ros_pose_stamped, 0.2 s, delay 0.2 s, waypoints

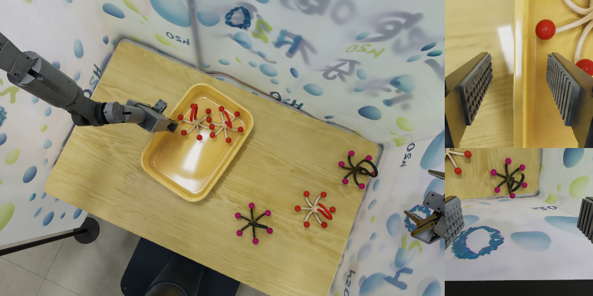R 474 -384 394, 31 2 -95, 95 -3 30, 81. L 465 238 78, 26 -4 -97, -19 -98 0, 44. Camera 316 -22 969, 15 6 -99, 39 -92 0
right_pose: {position: {x: 0.4742, y: -0.3844, z: 0.3938}, orientation: {x: 0.709, y: 0.688, z: 0.118, w: 0.101}}
right_gripper: {position: 0.0806}
left_pose: {position: {x: 0.4652, y: 0.2383, z: 0.0782}, orientation: {x: 0.987, y: -0.093, z: 0.130, w: 0.010}}
left_gripper: {position: 0.0437}

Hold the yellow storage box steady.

right_pose: {position: {x: 0.4742, y: -0.3845, z: 0.3936}, orientation: {x: 0.709, y: 0.688, z: 0.117, w: 0.100}}
left_pose: {position: {x: 0.4654, y: 0.2386, z: 0.0734}, orientation: {x: 0.987, y: -0.095, z: 0.130, w: 0.010}}
left_gripper: {position: 0.0434}
